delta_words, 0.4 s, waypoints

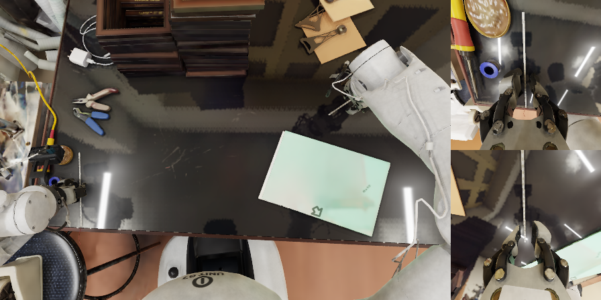R 353 741 285, 21 97 15, 56 0 -83, 22. L -391 761 45, -3 97 26, 99 0 13, 14. Camera 775, 0 98 19, 100 0 0

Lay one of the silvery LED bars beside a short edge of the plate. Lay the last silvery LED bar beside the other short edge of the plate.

R left 12 near 1 tipaway 0 L down 4 tipaway 0 close 1
